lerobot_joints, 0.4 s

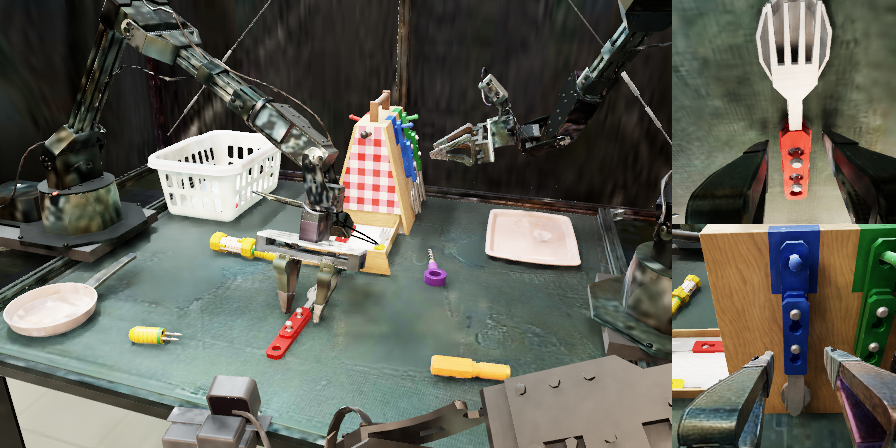R joints -62 17 33 100 64 -141, 285 -110 145, -7 97 -22, 100 7 0, 35. L joints -8 35 -4 -15 61 -88, -116 5 18, -24 2 -97, -2 -100 -1, 35. Camera -727 -251 432, 87 29 -40, 32 -95 0
{"right_j1.pos": -61.6, "right_j2.pos": 16.7, "right_j3.pos": 33.1, "right_j4.pos": 100.4, "right_j5.pos": 63.8, "right_j6.pos": -141.1, "right_grip.pos": 55, "left_j1.pos": -8.2, "left_j2.pos": 34.8, "left_j3.pos": -3.8, "left_j4.pos": -14.7, "left_j5.pos": 60.7, "left_j6.pos": -88.2, "left_grip.pos": 56}

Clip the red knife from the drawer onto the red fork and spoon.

{"right_j1.pos": -62.3, "right_j2.pos": 16.2, "right_j3.pos": 33.7, "right_j4.pos": 100.2, "right_j5.pos": 64.0, "right_j6.pos": -140.7, "right_grip.pos": 57, "left_j1.pos": -8.2, "left_j2.pos": 34.8, "left_j3.pos": -3.8, "left_j4.pos": -14.7, "left_j5.pos": 60.7, "left_j6.pos": -88.2, "left_grip.pos": 57}
